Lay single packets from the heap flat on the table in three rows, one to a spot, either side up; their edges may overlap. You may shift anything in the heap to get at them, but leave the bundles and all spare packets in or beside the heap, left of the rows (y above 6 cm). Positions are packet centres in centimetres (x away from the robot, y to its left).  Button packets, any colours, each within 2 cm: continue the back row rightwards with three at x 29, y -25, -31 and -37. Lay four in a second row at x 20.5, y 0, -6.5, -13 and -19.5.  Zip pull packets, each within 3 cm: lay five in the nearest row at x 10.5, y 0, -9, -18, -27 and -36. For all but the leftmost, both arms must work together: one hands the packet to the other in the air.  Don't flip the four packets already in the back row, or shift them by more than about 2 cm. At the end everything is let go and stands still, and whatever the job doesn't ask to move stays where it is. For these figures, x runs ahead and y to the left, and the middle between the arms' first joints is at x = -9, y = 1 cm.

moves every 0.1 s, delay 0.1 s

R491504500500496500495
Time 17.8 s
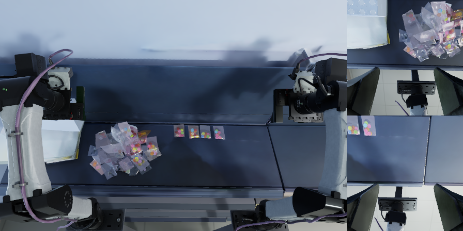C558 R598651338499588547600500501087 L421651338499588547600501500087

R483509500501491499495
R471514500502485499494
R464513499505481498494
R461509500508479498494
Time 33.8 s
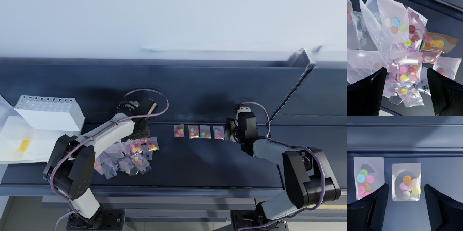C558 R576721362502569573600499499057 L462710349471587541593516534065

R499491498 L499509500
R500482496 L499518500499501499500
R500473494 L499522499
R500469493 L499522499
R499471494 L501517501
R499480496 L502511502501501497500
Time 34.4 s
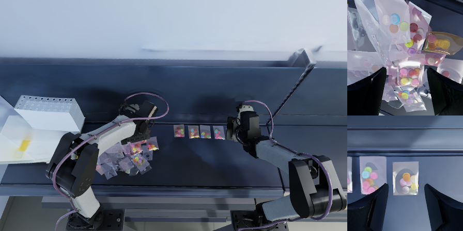C558 R576714360501567574600500499057 L461715348470587539593517533065

R499482497 L502507502
R498484496 L502506501
R498481498 L501505500
R498479499 L501505499
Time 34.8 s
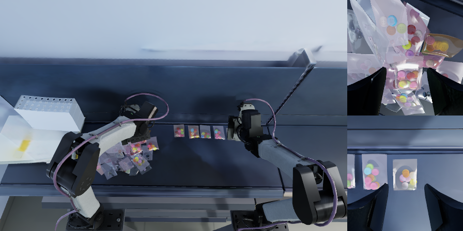C558 R577711359502569573600499499057 L462716349470587540593516534065

R498483500 L501505499
R498487500 L501504499
R497489501 L501502500
R497489501
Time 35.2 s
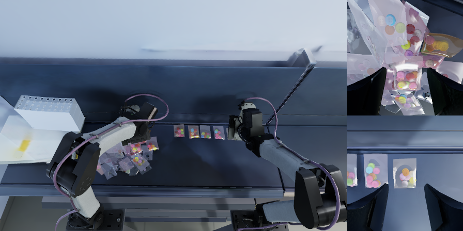C558 R577710359502569573600499499057 L462717348472587540593515533065

R497488502 L499503500
R497489502 L499506500
R498493501 L499508499
L500507500
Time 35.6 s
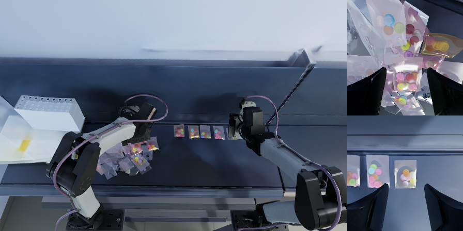C558 R576707360501568573600499499057 L462718348473587540593514533065

L500505500
L500503501
hold
hold
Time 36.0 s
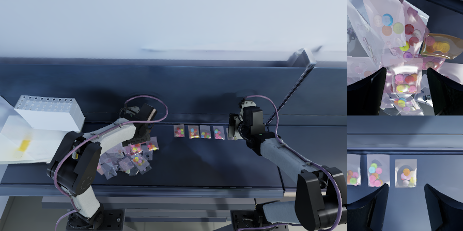C558 R576707359501569573600499499057 L462719348473587540593514533065

L500501500500500501495
L499501499500500501495
L499501499500500501494
L500500500500500501494
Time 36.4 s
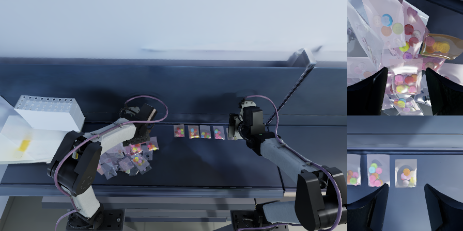C558 R576707359501569573600499499057 L462720348473587540593514532060

L500499500500500501494
L500499501500500501494
L500498501501500500494
L500498501501500500494
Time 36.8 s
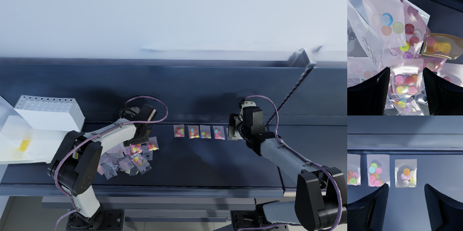C558 R576707359501569573600499499057 L462720348472588540593515532051

L500498501501500500494
L500498501501500500494
L500498501501500500495
L500498501501500500495
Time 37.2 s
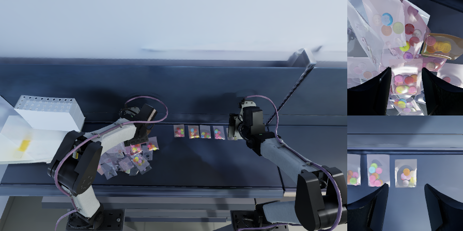C558 R576707359501569573600499499057 L462720348472588540593515532048

L500498501501500500507
hold
hold
hold
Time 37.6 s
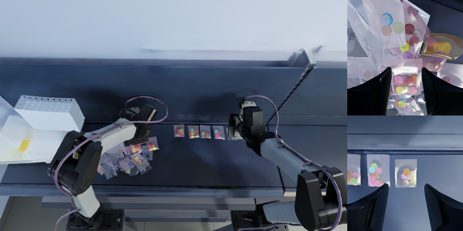C558 R576707359501569573600499499057 L462720348472587540593515533048

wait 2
L500489500
L501479499
L508468499
L515458501501502499500
L528463500501503498500
L535475496500504498500
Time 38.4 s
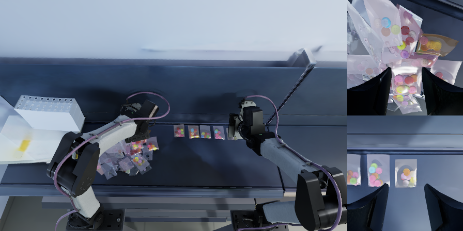C558 R576707359501569573600499499057 L466712351474587543594513530048

L538489492498504498500
L539499492497504498500
L539506493496503499500
L540509493496503499500
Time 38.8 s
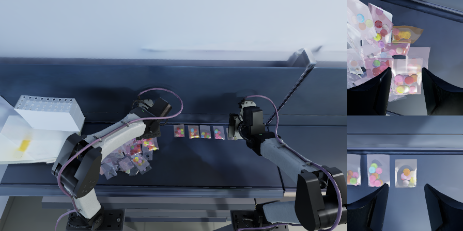C558 R576707359501569573600499499057 L480708350480586547597510523048

L542508494496504498500
L542506495497504498500
L542506495497504497500
L543507494496504497500
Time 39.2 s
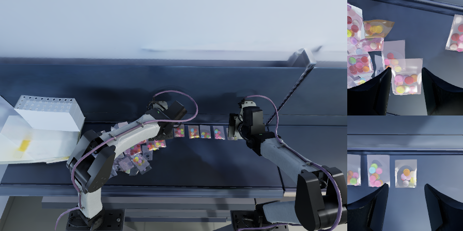C558 R576707359501569573600499499057 L493709350485586548598508516048

L543509493496504498500
L544509493495504498500
L544510492495504497500
L543510492494504497500
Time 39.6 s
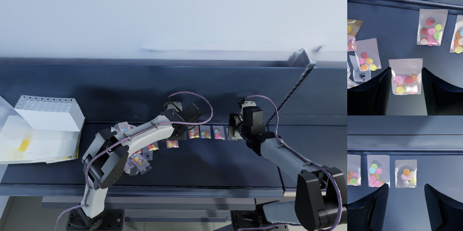C558 R576707359501568573600499499057 L508710350491586550599505510048

L542510491494505497500
L543511491494505498500
L542514490494505498500
L538517490494505499500
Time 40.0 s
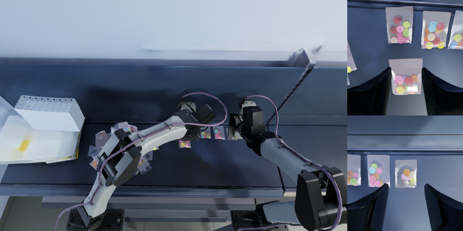C558 R576707359501568573600499499057 L522710350497586551600501503048

L527517489493503499500
L516522490493502500500
L509525491494501500500
L507526492494500500500
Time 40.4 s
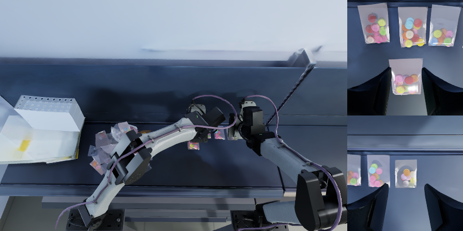C558 R576707359501568573600499499057 L528713349499587550600501500048

L507527492494501500500
L507525492495501499500
L506524492495501499500
L505524492496500499500
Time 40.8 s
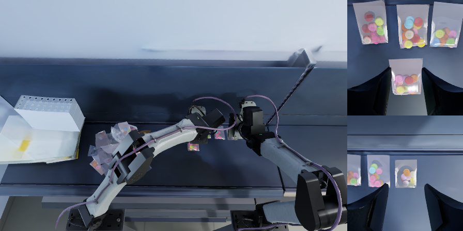C558 R576707359501568573600499499057 L528717349499587549600502499048

L505524493496500499500
L504525493496500499500
L504525493496500500500
L504522493495500500500
